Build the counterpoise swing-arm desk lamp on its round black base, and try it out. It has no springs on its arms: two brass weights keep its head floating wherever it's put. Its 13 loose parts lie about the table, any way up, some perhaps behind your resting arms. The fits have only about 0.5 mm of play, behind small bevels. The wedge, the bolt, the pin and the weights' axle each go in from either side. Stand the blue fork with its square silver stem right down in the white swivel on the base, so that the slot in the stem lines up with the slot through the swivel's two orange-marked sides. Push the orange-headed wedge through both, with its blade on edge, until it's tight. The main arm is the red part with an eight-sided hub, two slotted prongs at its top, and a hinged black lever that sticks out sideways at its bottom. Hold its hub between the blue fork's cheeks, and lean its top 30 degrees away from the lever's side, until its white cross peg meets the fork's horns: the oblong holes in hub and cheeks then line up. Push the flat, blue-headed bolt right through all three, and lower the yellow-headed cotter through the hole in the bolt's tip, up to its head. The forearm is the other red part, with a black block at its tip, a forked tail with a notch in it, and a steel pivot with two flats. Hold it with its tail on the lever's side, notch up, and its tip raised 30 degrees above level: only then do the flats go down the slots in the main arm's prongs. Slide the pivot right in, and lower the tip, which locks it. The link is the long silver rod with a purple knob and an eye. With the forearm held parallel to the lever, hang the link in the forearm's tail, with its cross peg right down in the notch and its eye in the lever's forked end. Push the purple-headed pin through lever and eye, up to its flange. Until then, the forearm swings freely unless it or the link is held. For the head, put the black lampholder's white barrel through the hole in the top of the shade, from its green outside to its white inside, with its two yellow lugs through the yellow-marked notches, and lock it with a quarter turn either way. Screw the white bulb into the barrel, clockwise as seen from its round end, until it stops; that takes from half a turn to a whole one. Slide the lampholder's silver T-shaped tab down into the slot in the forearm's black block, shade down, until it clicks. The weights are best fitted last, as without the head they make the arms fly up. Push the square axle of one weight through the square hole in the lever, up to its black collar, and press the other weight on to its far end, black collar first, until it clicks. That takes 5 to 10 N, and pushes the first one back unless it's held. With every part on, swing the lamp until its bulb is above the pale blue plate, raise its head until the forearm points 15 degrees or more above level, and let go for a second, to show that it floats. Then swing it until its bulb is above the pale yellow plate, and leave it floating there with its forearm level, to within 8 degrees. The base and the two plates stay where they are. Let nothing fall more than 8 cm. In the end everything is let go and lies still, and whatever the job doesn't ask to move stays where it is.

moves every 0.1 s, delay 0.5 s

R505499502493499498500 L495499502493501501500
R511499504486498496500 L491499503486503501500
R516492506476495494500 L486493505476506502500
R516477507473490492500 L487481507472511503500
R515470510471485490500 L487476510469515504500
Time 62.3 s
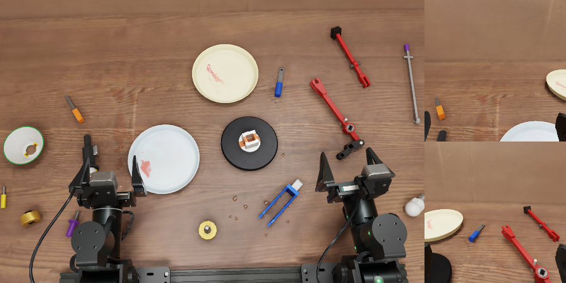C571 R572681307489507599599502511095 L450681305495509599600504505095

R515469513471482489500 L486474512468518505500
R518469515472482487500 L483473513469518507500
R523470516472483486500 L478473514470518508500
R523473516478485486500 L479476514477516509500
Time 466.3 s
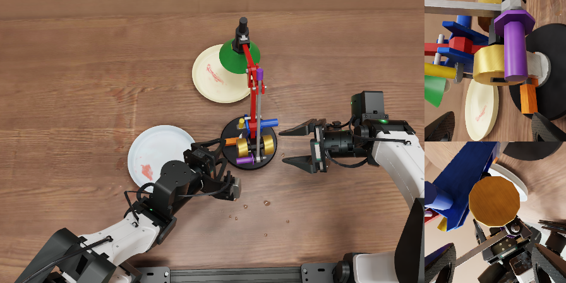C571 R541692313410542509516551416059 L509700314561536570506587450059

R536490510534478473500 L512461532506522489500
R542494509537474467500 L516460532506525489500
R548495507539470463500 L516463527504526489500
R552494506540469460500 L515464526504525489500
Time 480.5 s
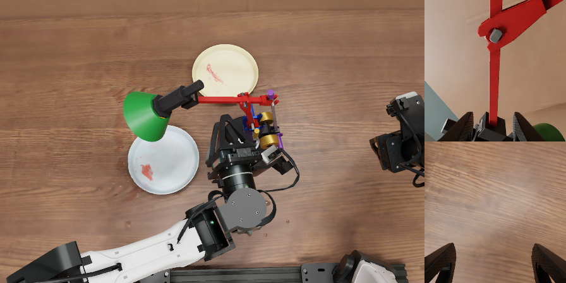C571 R592678313489587548596496529059 L507653315478499598464593493031

R476477503503489505475 L496499486499500499500
R458460508506479508489 L488497486498498497500
R443452512508471511500 L480494489498496492500
R433450513510465514500 L477491493500494486500
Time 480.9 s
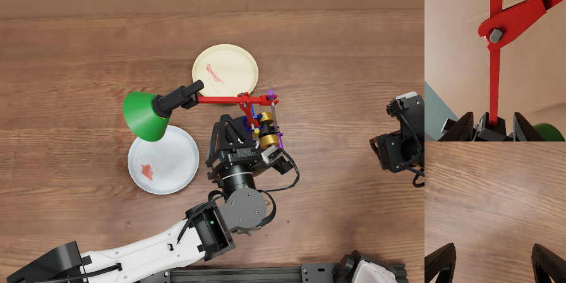C571 R592678313489587548596496529059 L507653315478499598464593493031

R428451512511463516500 L478486495502494481500
R424455510511461517500 L481482496503494479500
R421458509511460518500 L482481497504494478500
R419464508511458519500 L482481497504493476500
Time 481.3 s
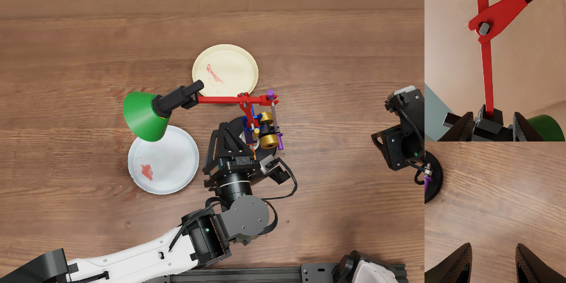C571 R583667314476585547591502542035 L504655310479503598457589488031

R418468506511457519500 L481482497503493477500
R423476504510459519500 L479482497504492475500
R428481502510462518500 L479481497505492473500
R434487501510464517500 L474483496503491471500
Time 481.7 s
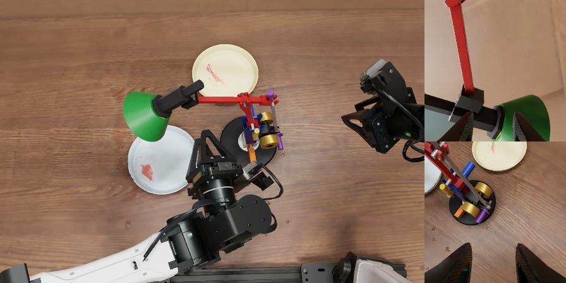C571 R564654318450576542572509569035 L497656308476508597460590483031

R436490500510465517500 L469485496502490470500
R439496500509467517500 L466486496501489467500
R442500500509468516500 L464488495500489467500
R451504497508476513500 L464491495499489468500
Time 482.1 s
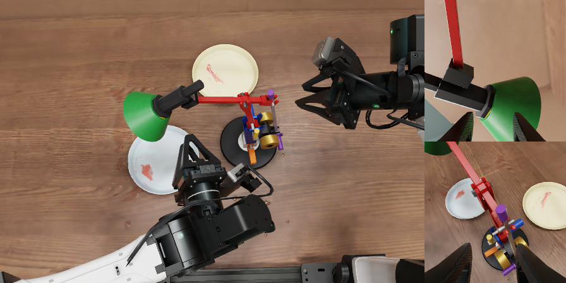C571 R537645323422560519532512594035 L489654304472514595469593478031

R458506495507484510500 L464493495498489470500
R474502493505491507500 L465496495496489472500
R486504491499494504500 L465498496494490473500
R494507492496497502500 L466501497492490474500
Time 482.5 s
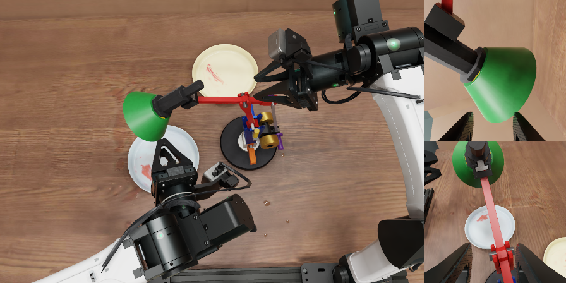C571 R520644325413548497501508600035 L478652302468522592487595473031

R495507493497497501500 L469503498491492475500
R495508494497497500500 L474505500491494475500
R495507494497498500500 L478508502490496476500
R496507495497498500500 L484509504490499478500
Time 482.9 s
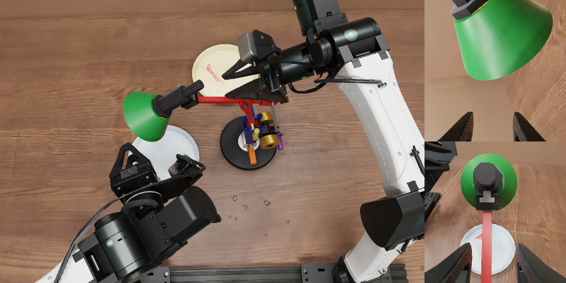C571 R509644326410541487485498599035 L462652299464537586521593469031

R497505496 L489508507492501479500
R498501499 L494506509494503479500
R499502499 L495505510495502479500
L495506513495502479500
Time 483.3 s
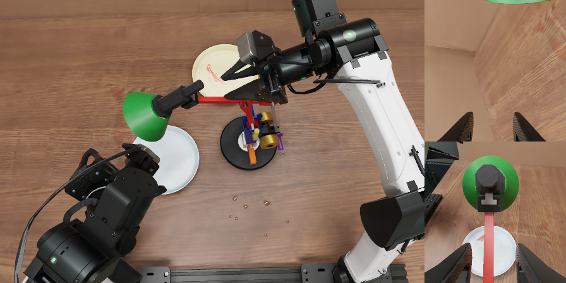C571 R509645325410540486484499599035 L449654297461551577548582470031

L494508515495501478500
L493510517496499476500
L493511518497497474500
L492517522496495470500
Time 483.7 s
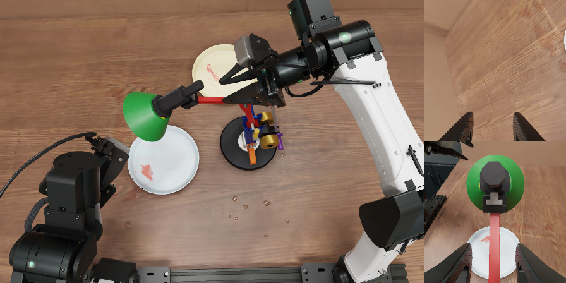C571 R508646324410540484483501599035 L440660296467567566569565468031

L491522526495493467500
L497524529495493469500
L502522529497492472500
L503508523502495482500
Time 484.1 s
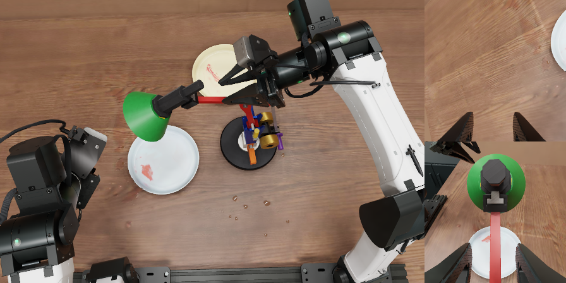C571 R508646324410540484483501599035 L435666299479579557585544470031

L501497516504496490500
L499492510504498495500
L497493508504498497500
L496493508504499498500
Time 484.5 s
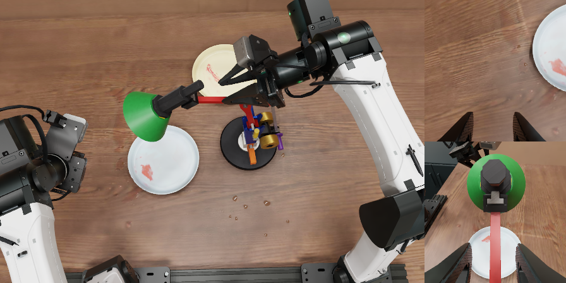C571 R508646324410540484483501599035 L432678304498589545595515474031

L496493508503499498500
L497494507
L497495505
L498497503
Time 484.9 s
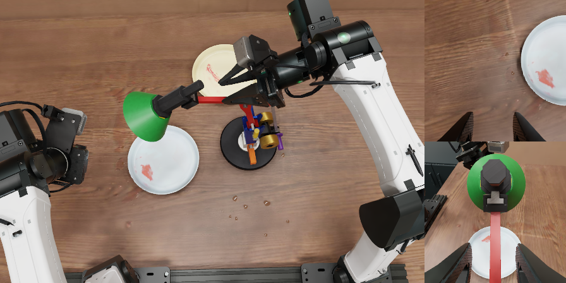C571 R508646324410540484483501599035 L434680307505589545597505478031

L498498502
L499499501
hold
hold
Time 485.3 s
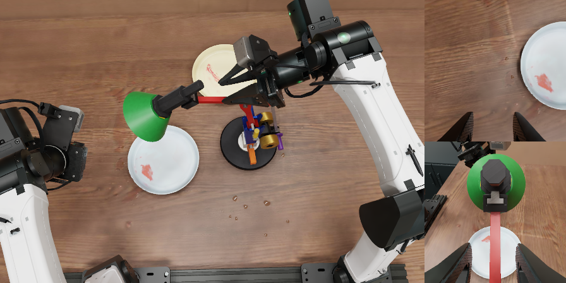C571 R508646324410540484483501599035 L433679308507588546598504479031

hold
R492504499
R485508498501500499500
R481509494
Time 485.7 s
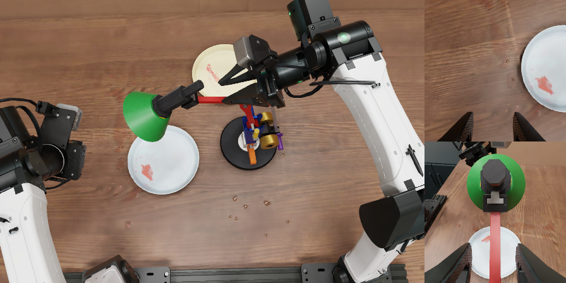C571 R508646324410540484483501599035 L433678309507588547598504479031

R482506493497502497500
R487502494497503498500
R491498494498503498500
R497494495498503498500
R501490496500503499500
R503489497
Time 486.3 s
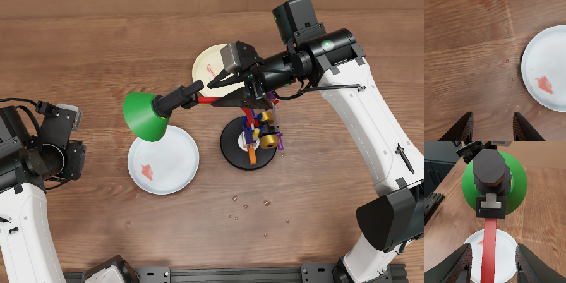C571 R502650324410539483480498598035 L433678309507588547598504479031

R504489497
R504487496
R504486496
R503488497
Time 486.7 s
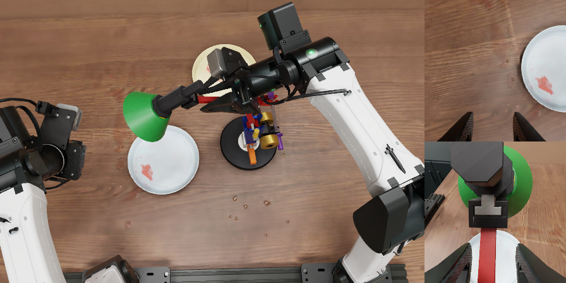C571 R498653323410540482481502598035 L433678309507588547598504479031

R502493498
hold
R500501501
R500501501
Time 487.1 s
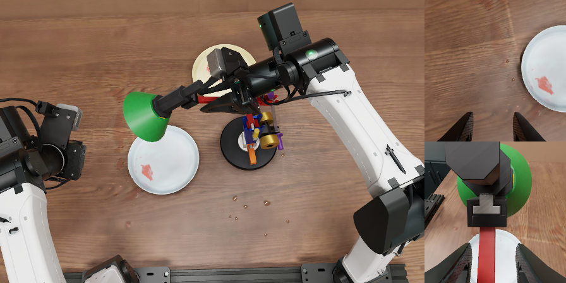C571 R498652323410541483482502598035 L433678309507588547598504479031

hold
R500501501500500500466
R500501501500500500466
R500501501500500500490
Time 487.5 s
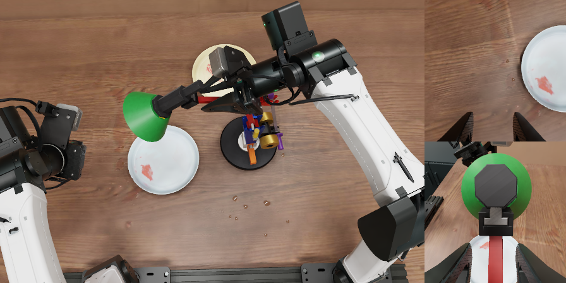C571 R498650322410541484483500599035 L433678309507588547598504479031

R500501501500500500491
R500501501500500500491
R500501501500500500491
hold
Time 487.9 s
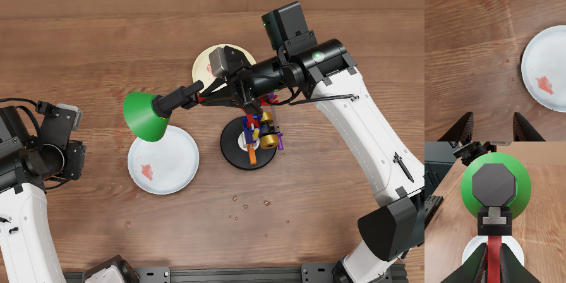C571 R498650322410541484483500599010 L433678309507588547598504479031

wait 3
R499502507500507498491
R498503514500513497491
R499505519499521494491
R500507523498525492491
R503508526497528490492
R506508529496531490492
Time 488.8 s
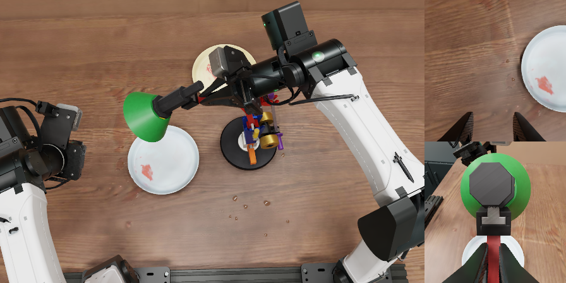C571 R498650323410540486484499599010 L433678309507588547598504479031

R509508531497532490492
R512508531496533490492
R514508531496533490492
R517507531496534491492
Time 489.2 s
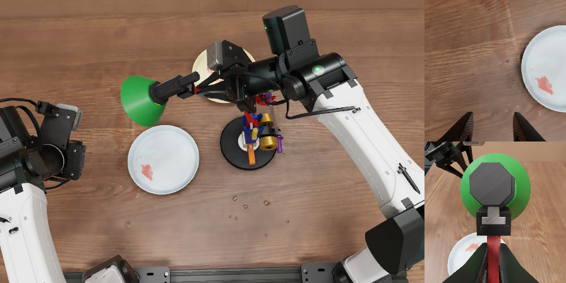C571 R497651328410543503503500600010 L433678309507588547598504479031

R519507531495534492491
R521506530495535493491
R524506529494535493491
R525507528494535493491
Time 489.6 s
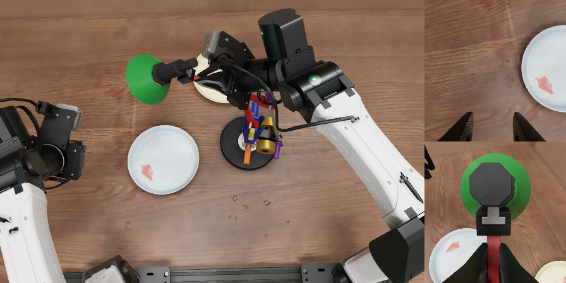C571 R497653335416549522526500597010 L433678309507588547598504479031

R526506527493535494491
R526506526493534495491
R526507525493534496491
R526507524494533496491
